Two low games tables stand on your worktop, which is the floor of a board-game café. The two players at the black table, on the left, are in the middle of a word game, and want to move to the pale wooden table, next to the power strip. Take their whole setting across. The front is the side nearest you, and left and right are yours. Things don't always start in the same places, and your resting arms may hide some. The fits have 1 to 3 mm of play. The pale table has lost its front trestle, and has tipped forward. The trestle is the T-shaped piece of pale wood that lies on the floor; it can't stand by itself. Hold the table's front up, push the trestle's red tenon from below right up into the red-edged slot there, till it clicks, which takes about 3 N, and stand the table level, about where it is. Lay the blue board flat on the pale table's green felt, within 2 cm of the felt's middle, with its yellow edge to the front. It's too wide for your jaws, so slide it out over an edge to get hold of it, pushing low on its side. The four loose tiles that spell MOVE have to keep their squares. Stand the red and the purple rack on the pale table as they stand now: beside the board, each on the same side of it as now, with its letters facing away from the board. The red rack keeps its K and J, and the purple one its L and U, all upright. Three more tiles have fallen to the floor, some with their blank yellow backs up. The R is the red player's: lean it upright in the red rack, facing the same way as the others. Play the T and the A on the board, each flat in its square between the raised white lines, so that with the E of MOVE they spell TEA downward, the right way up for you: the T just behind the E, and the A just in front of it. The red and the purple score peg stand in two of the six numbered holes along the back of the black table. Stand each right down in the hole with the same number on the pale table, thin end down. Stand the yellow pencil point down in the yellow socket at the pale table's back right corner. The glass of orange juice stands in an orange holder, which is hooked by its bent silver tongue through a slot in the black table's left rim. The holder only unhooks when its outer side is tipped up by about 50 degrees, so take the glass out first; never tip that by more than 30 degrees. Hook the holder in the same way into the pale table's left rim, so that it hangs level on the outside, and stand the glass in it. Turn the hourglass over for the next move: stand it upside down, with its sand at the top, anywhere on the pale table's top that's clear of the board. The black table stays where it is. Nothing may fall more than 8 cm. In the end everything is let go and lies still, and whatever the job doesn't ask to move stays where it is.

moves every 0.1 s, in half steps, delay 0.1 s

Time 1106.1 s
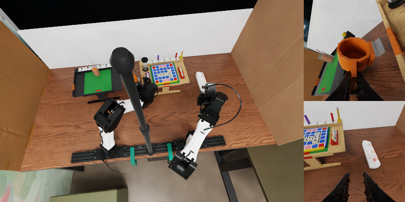C562 R575691370502541591600500498019 L470709400447519583554583515006

L500504498
L500504500
L500504498
L500504498
L500504498
L500504498
L500504498
hold
L504504496498502500495
L508504497498504502495
L513502495
L517502494500504502495
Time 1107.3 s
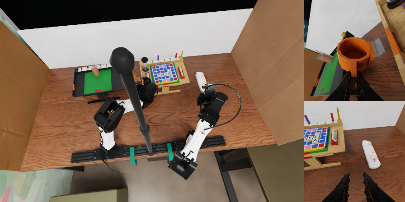C562 R575691370502541591600500498019 L470709400448520583555583514006

L513502495
L513502495
L509504495
L509504495
L509504495
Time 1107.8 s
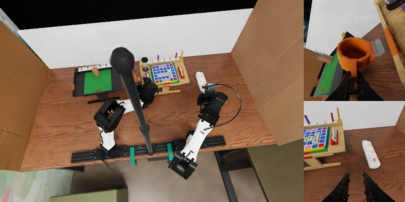C562 R575691370502541591600500498019 L471709400448520583555582514006

L509504495
L506502497
L504502498
hold
hold
hold
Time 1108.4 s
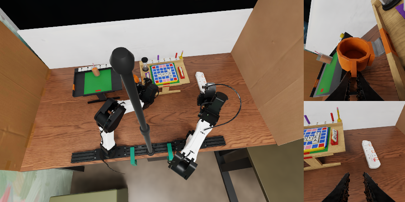C562 R575691370502541591600500498019 L472710399449520584554583513006

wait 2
L504498498500502500495
L509498495
L513498495500504500495
L515498495
L505510492496506502495
L499522492494508503495
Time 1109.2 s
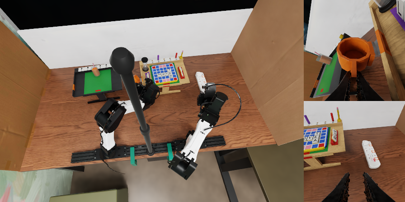C562 R575691370502541591600500498019 L473710399450520585554583513006

L494522495493510505495
L498520498489514507495
L500520500487516509495
L500518502487518509495
L507506507489516505495
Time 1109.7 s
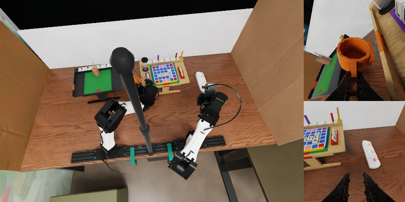C562 R575691370502541591600500498019 L473710398452517586555582514006

L513494513494514501495
L513496511494514499495
L513496511494512499495
L511496511494512497495
L511496511494512497495
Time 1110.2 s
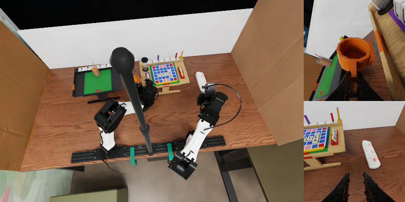C562 R575691370502541591600500498019 L473710398453517587554583513006

L513496511494512497495
L513496511494512497495
L511498511496512496495
L511498509498510496495
L510498505498506498495
L508498503
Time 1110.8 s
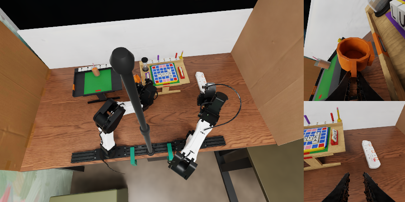C562 R575691370502541591600500498019 L474710399456519588554583509006

L508498503
L508498503
L506498503
L506500503
L506500503
hold
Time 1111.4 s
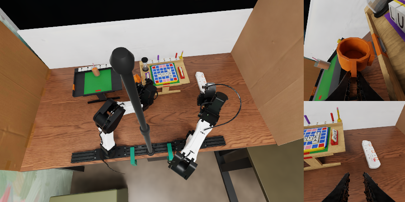C562 R575691370502541591600500498019 L475709400457520588555583508006

hold
L496500500
L496500500
L496500500
L496500498
L496500500
L496500500
L496504498501498492495
L496508498502500484495
L493524491500500478495
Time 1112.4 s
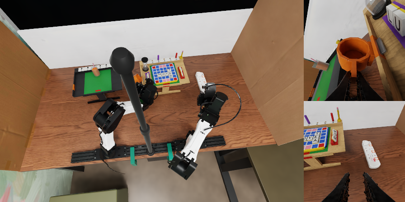C562 R575691370502541591600500498019 L475710400458520588556582508006

L489536485496500478495
L489538485497502474495
L489536487497502472495
L491538487497502470495
L493540487497504468495
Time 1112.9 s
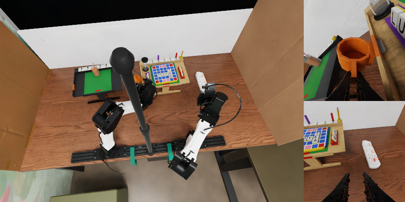C562 R575691370502541591600500498019 L474711400460525589569572511006

L495538487500504464495
L495536489500504462495
L497538490500504462495
L499538490500504462495
L499538490500506460495
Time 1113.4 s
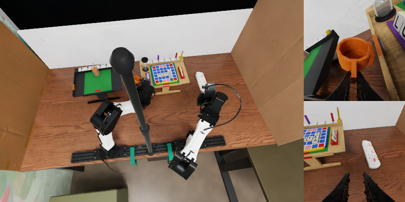C562 R575691370502541591600500498019 L474713400466529589583555513006

L499540490500506458495
L501540488500504456495
L501540490501504452495
L503538492501506446495
L505538494502506440495
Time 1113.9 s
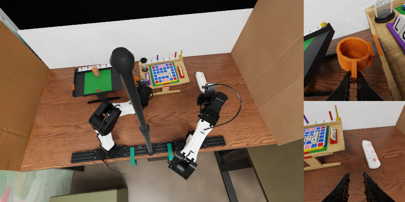C562 R575691370502541591600500498019 L473716399472532590591540514006

L511536495502506436495
L514534497503506432495
L523514506504508438495
L535492514507510446495
L539486512509510455527
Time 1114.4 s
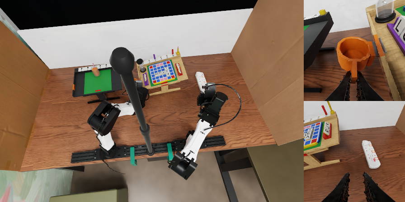C562 R575691370502541591600500498019 L470720399475535590596524517006

L539486510508510459527
L530488505505508468516
L508488503506500482500
L500484502505496490500
L494484501507494495500
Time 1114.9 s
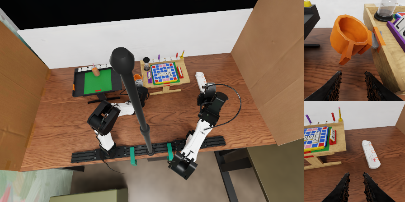C562 R575691370502541591600500498019 L476721400488538592599506510031

L492484501504494496500
L492486501504496498500
L492486499
L494488499
L494488499
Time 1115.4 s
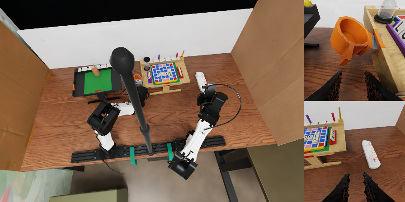C562 R575691370502541591600500498019 L476720400488537592599503511031

L496494500
hold
hold
hold
hold
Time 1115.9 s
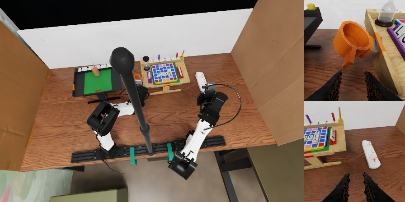C562 R575691370502541591600500498019 L475719400487536592599503512031

hold
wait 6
L493512491499502510500
L488522483496502520500
L484524480495504528500
L486522480495506532500
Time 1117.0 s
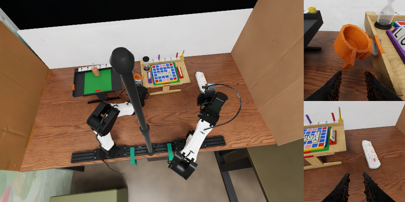C562 R575691370502541591600500498019 L475718400487534593599505512031

L489514485497506530500
L491512485497506532500
L491524487495508534500
L493536487492508537500
L493538487492508537500
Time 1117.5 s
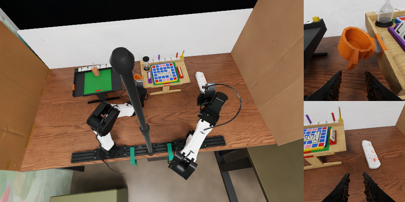C562 R575691370502541591600500498019 L473717400485530594598519510031

L491538489492508537500
L491542489490508539500
L491544489490508539500
L493546491490510539500
L493548493488510539500
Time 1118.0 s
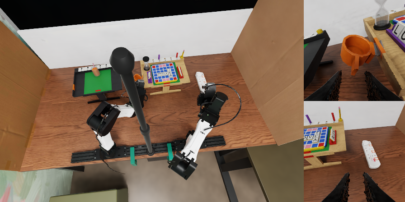C562 R575691370502541591600500498019 L473714400485523596594533507031

L493550493488510539500
L494548495488510537500
L499540508491508529500
L504530522494506521500
L503532526492504515500
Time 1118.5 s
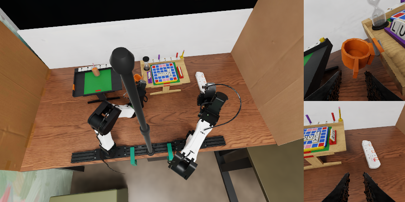C562 R575691370502541591600500498019 L473713401485519597588547505031

L505528531493504509500
L506514521498504504500
L505502513500504502500
L507506507
L507510507496504504500
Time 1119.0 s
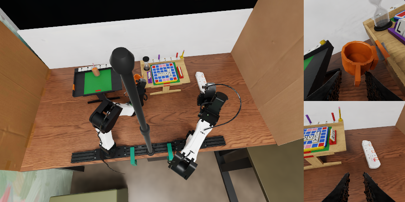C562 R575691370502541591600500498019 L472713404484518597587549505031

L507510507496504502500
L507510507498504502500
L505510507496504502500
L505512507496504504500
L506510505
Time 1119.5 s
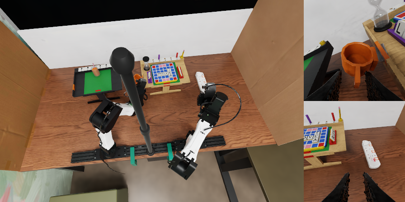C562 R575691370502541591600500498019 L473712404485517597587549505031

L504512502
L502512502
L500512502
L500510502
L500508500
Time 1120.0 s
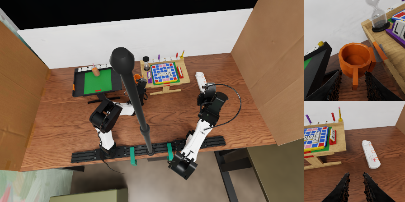C562 R575691370502541591600500498019 L473713405486518597587549503031

hold
hold
hold
hold
L500500500500500500468
L500500500500500500468
